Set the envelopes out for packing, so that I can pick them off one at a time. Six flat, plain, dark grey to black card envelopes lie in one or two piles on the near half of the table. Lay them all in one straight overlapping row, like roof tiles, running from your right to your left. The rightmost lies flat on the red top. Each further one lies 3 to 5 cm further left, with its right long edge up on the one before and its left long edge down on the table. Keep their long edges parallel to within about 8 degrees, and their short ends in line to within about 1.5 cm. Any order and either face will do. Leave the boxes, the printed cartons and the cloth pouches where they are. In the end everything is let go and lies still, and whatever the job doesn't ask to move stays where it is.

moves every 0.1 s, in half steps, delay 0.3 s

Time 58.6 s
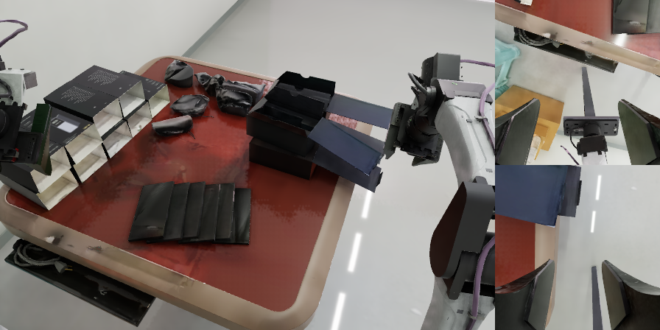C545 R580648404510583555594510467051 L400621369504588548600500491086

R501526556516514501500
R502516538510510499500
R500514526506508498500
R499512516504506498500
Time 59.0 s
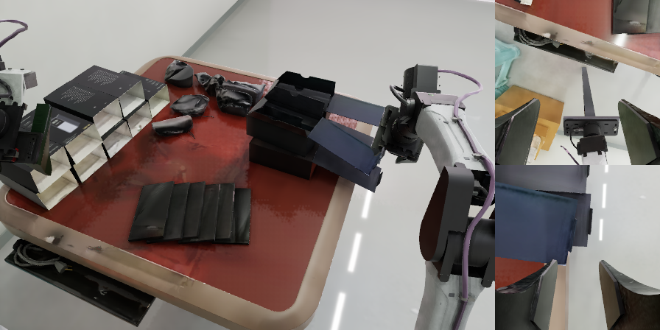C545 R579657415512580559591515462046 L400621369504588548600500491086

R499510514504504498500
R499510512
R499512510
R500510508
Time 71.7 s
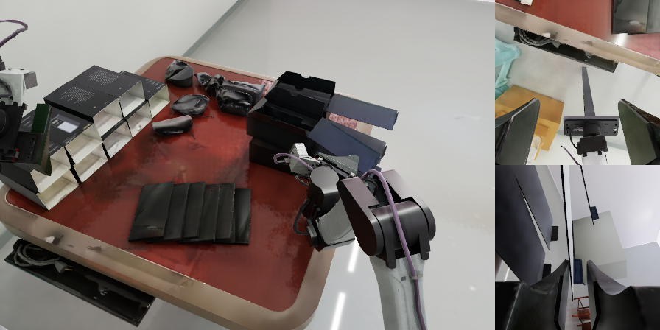C545 R562667421542495590526405482014 L400621369504588548600500491086

R504506504
R500502502500498500492
R500500500500500502492
hold
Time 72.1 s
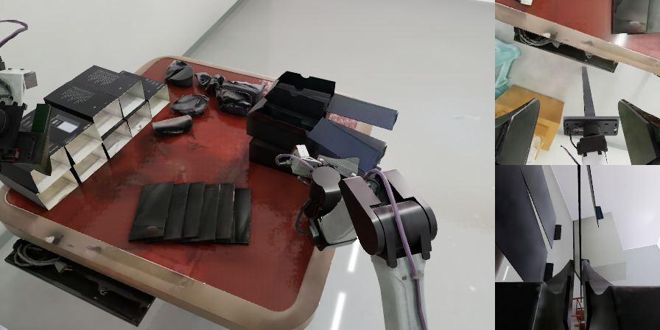C545 R563668421541497591525404486008 L400621369504588548600500491086

hold
hold
hold
hold
hold
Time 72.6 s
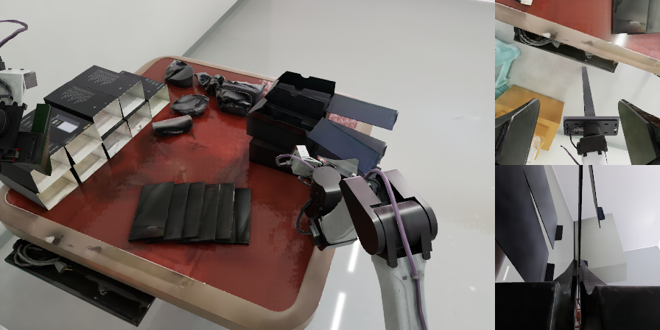C545 R563669421541498591525404486002 L400621369504588548600500491086

hold
hold
R502498500
R504498502500498500499
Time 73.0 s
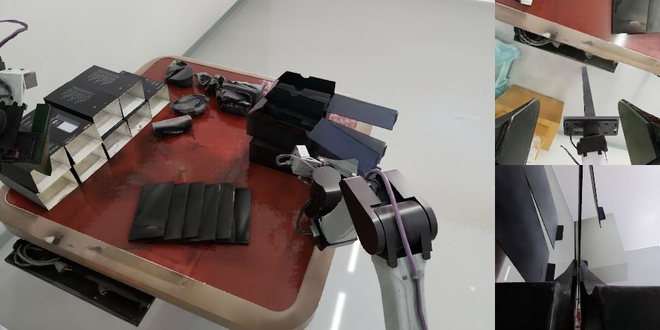C545 R563669421541498591526404486002 L400621369504588548600500491086

R510496505
R514496507500494498499
R519496509500492498499
R523496509500492498499
R525494510500490498499
R527496510500490500499
R527494510500490500499
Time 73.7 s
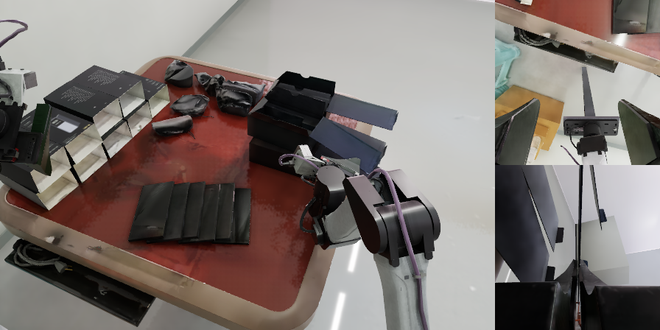C545 R565669423538498592527405487002 L400621369504588548600500491086

R527494510500490500499
R525494510500488498499
R526494508500490498499
R524492507500490498499
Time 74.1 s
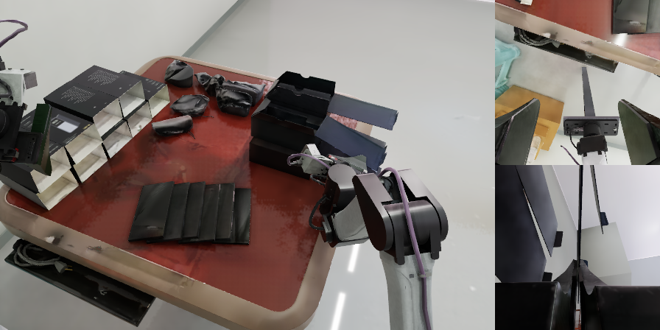C545 R569669425534498594528405488001 L400621369504588548600500491086

R520492505500492498499
R516492503500494498499
R512492501
R510492499
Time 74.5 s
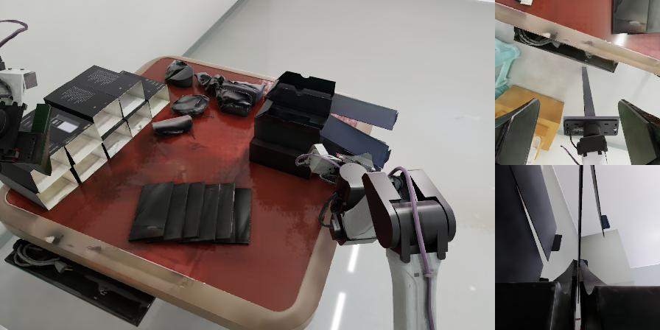C545 R572669427529498596529405490001 L400621369504588548600500491086

R508492496
R508492496
R508492496
R508492496
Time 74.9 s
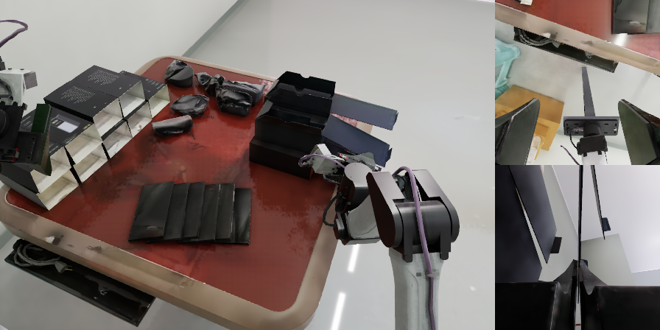C545 R573669428526498596529405491001 L400621369504588548600500491086

R506492496
R506494496
R506494496
R504494496
R502494496
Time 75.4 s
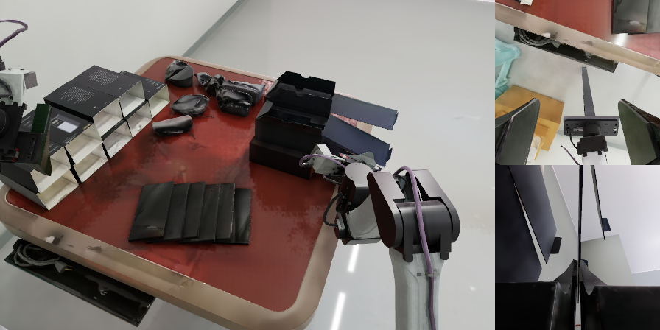C545 R574669428526499597529405491001 L400621369504588548600500491086

R500494496
R500496496
R500496496
R498496498
